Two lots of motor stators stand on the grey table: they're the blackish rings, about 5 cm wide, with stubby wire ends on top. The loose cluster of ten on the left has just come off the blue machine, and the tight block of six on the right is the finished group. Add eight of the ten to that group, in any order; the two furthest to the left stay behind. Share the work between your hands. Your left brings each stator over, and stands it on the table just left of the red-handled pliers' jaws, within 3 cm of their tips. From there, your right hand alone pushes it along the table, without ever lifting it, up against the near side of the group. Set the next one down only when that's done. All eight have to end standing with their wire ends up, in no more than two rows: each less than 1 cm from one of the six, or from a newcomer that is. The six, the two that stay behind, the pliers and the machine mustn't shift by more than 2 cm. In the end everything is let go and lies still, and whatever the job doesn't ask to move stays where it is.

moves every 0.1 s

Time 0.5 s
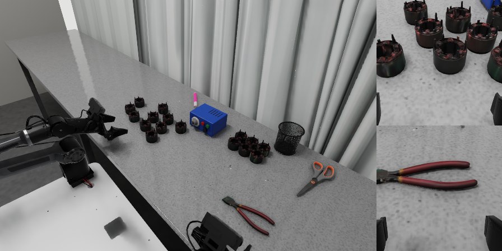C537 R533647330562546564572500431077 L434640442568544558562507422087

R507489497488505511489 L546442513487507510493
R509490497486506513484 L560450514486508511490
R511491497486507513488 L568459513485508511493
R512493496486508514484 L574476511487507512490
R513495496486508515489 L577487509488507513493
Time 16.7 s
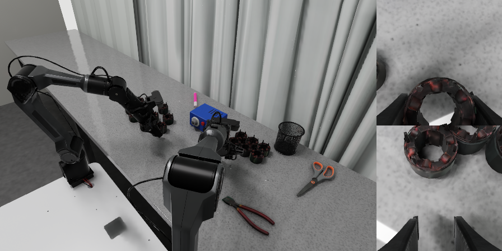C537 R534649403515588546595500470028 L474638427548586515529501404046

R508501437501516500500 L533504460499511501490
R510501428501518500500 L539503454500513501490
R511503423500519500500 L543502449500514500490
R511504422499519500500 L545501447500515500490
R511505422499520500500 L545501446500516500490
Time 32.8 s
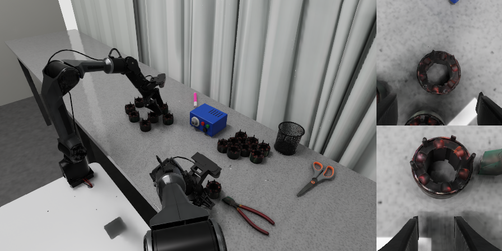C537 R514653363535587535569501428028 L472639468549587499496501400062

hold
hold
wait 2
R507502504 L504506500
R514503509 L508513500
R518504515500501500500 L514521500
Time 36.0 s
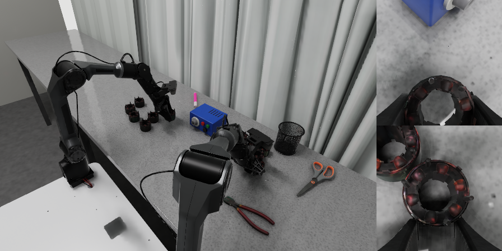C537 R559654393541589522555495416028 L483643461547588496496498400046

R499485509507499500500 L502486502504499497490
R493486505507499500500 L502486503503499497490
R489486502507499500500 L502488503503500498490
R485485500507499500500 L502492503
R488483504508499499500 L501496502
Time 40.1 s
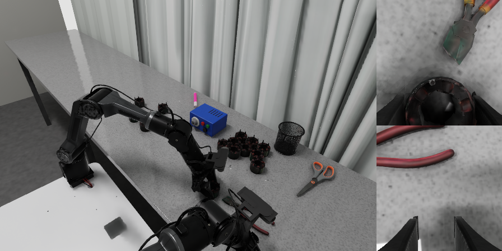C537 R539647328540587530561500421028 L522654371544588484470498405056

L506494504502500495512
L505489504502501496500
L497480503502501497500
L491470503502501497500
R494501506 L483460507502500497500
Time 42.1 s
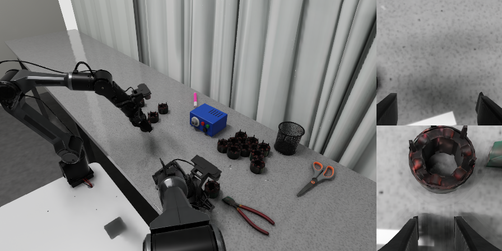C537 R512655363530589536572504431028 L460632433547586521544497410062

R509492499500499494500 L457514558503484504500
R509492497500500495500 L464517552502487505500
R509493497500500495500 L479522539502491505500
R508493497500500495500 L490525528501495505500
R507493497500500496500 L498522517501498504500
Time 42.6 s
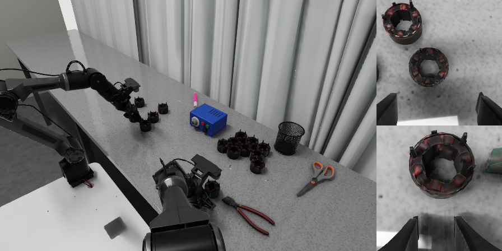C537 R513654363531588536573502432028 L449635448542586529558499418062

R505494497 L502518512501500503500
R503496498 L502516510500500503500
R502498499 L502515509500500504500
L501515508500500504500
L501515508500500504500
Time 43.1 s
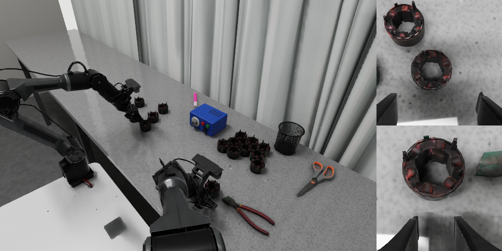C537 R514653362533587536573501432028 L449637449542586529558499419062

L500512507501500504500
L500506505
L500502503
hold
hold
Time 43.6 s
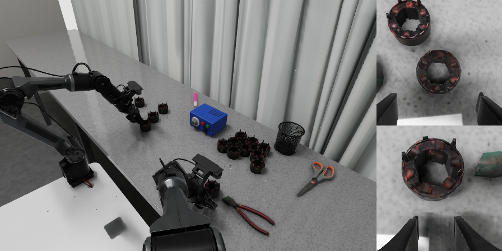C537 R515653362533587536573501432028 L449639451539587530558501419062

hold
hold
R505501507 L503506502
R510503514 L506513504
R514504521 L511522507
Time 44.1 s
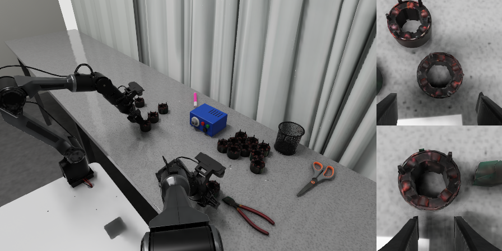C537 R517653365534587536572500431028 L450641452539587530559501419062

R515505524 L514527508
R516503525 L515527507
R517502525 L515525506
R516500526 L512519505
R516499526501499501500 L510514504
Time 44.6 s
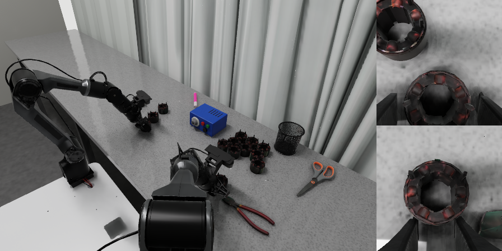C537 R525654373535587534572499431028 L456652455538588529559501419062

R515499525 L506507502500501498468
R515498525 L503503500500501499468
R515497525 L501500499501501499482
R515496526503499501500 L500500498500500499485
R515495526504499501500 L500497499500500499485
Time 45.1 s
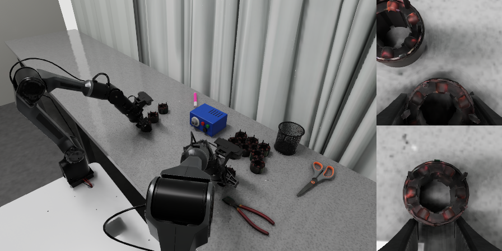C537 R533654381535588533573497431028 L457653456539587529558501419047

R515494526504500501500 L500495499500500499485
R515493526504500501500 L501489497
R515492526504499502500 L502484496
R516492526504499502500 L504478493
R516491525504499501500 L506472493
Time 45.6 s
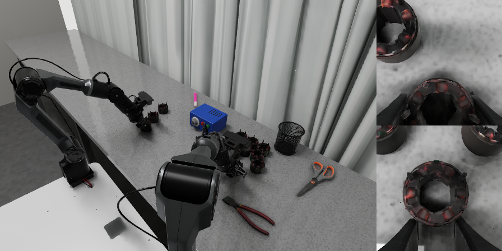C537 R541654390535588533573497431028 L457652454537589527559500419047

R515490525504500501500 L507468493
R515490525504500501500 L507467493502500498490
R516489525505500501500 L507470493
R516489525505500501500 L506472493502500498490
R514487523505500501500 L504475495502500497490
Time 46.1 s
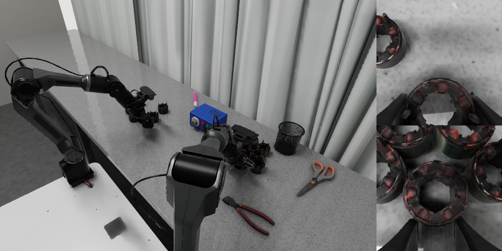C537 R548654398534588532573496431028 L460644451537589527559500419047

R512486521505499501500 L503477496502500497490
R507486515506499501500 L502481498502500498490
R502486511506499501500 L501484499503500498490
R496487504506500501500 L500486500503500498490
R492487500506500501500 L500487501503500498490
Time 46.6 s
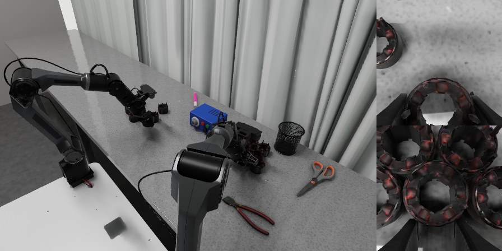C537 R551654401534589531573496432028 L461642450537589527559500419047

R488488497506500501500 L500487501502500497490
R485486495507500500500 L500487501502501497490
R487483499508500500500 L500490501502501498490
R491483504508500500500 L500494501
R494484506507499500500 L500497501
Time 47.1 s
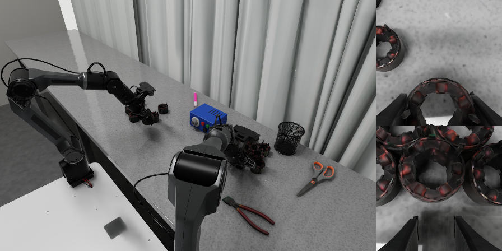C537 R549654398533589530573496432028 L461640450539588529558501419047

R495485507507499500500
R494485507507499500500
R495484507507499500500
R495488505506500500500
R496493504504500501500
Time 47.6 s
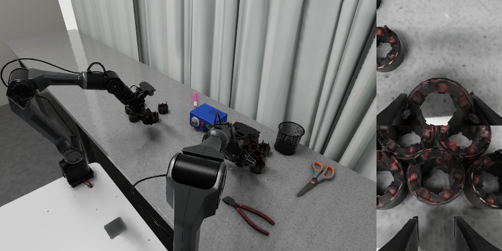C537 R548651399534587535573499432028 L461639450539587529558501419047

R497497502
R498499501
hold
hold
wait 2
R495496495 L506500492500502500490
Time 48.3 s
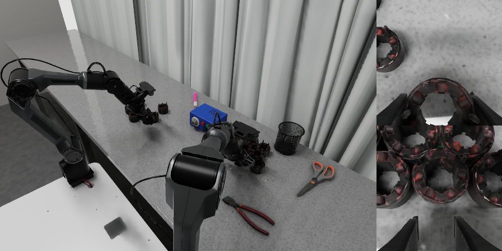C537 R547650399533587536573500431028 L461639450539587529558501418047

R490492489 L512500485500505500490
R485488475 L522500472500509500490
R483488463499502500500 L528501463500511500490
R487493446498504500500 L537503452499515500490
R491498434497506500500 L542504446499517501490
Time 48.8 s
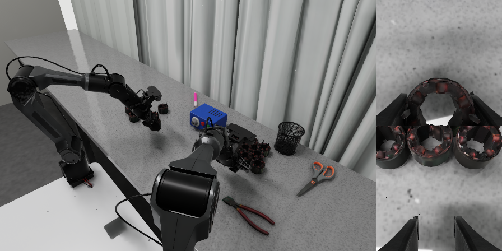C537 R540645386533586538572502431028 L471638436544587522544500410047

R496504427497506499500 L546503442500519501490
R501508425496507499500 L547502440500519500490
R503511424496507500500 L547501440501519500490
R503512424496506500500 L547500439501519500490
R502513425495506500500 L547499439501520499490
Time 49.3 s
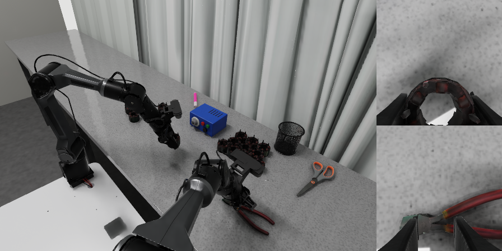C537 R539644355538585536566503425028 L491639411548587509517500401047

R501514427494505501500 L546499439500520499490
R500514436494505502500 L544498439500521500490
R499514445494503502500 L543497438500521500490
R499514460494502503500 L542497438500521499490
R499513471495501504500 L540497439500520499490
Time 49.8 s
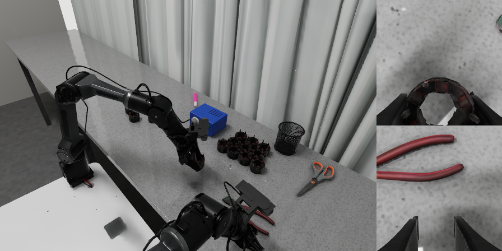C537 R539644331543584533561500421028 L512640386548587495487502401047

R499511485496500504500 L533502448500517499490
R499511494496500505500 L527505456499515499490
R500510499497500505500 L516507470499510498490
R501510501497501505500 L509506480499506498490
R500510501497501505500 L504502489498503497490
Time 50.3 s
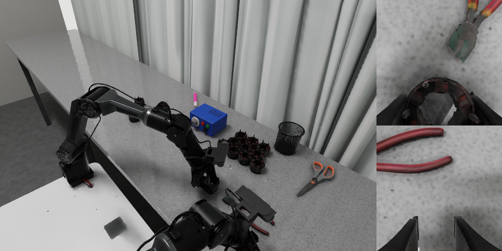C537 R539644328543584533561499421028 L521650373544589489471502404047

R500510501497501506500 L504498492497502496490
R500509501497501505500 L503496494497501495490
R500506501498500504500 L500498496497500496490
R500503501 L499495497498500496517
L499490497498500496517
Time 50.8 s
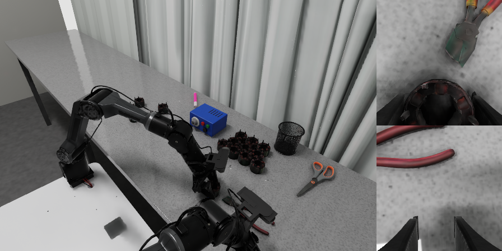C537 R539647328540587530561500420028 L522654372545588487469502405056

L499484497498500497511
L497480498
L492470500
L487462503
R497500505500496499500 L479454506
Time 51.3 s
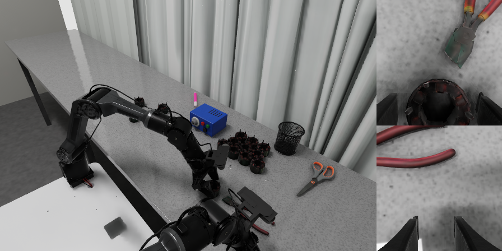C537 R539647328539587530561500421028 L521649372546588487469502405062

R494501509500492499500 L474447509498499498500
R488502517500485500500 L465454524498495498500
R484503522500480500500 L457465537498492499500
R480505527501476499500 L453481552498487501500
R479505530501474499500 L453491562499485500500
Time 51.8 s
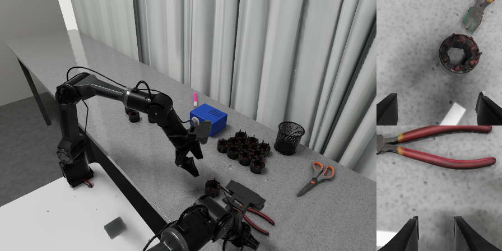C537 R534648335531587538578500437028 L508636384547588490477501403062

R478506531501473499500 L453495566499483499500
R477506530501473500500 L454497565499483499500
R477506531501474500500 L455498565499483499500
R477506533501474500500 L455499565499484499500
R479505536502476499500 L455501565500485499500
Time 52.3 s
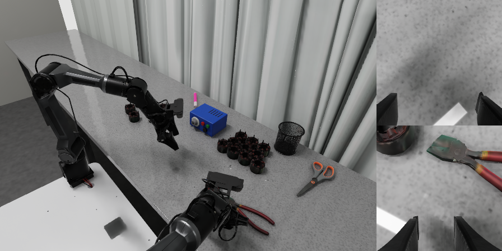C537 R525651348514588545596499471028 L489635413549587502501502400062

R482503539503478499500 L455501563500485500500
R490502535503487500500 L455502561499485500500
R496501530503494500500 L454503561499485500500
R499499519503499500500 L453505560498485501500
R499497510503500500500 L453506559498486502500
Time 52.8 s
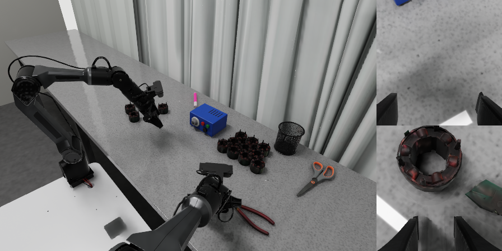C537 R522654359507588546599499487028 L472633441549586515524503403062

R498496504503501500500 L454507558497486502500
R498496502 L456508556497486502500
R498496502 L463512548496488502500
R498496502 L470515541496489501500
R499496501 L484520527495493501500
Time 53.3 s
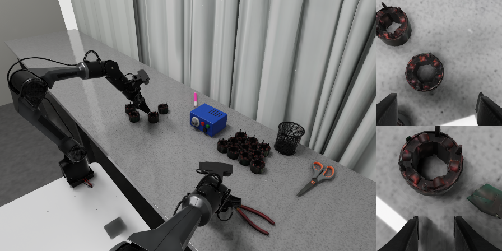C537 R522654360507588547599499487028 L456633465544586526542506409062

R499497500 L496524517494496500500
R500497500 L502520507495498500500
L503515500495498499500
L501512497495498499500
L501511496495498499500
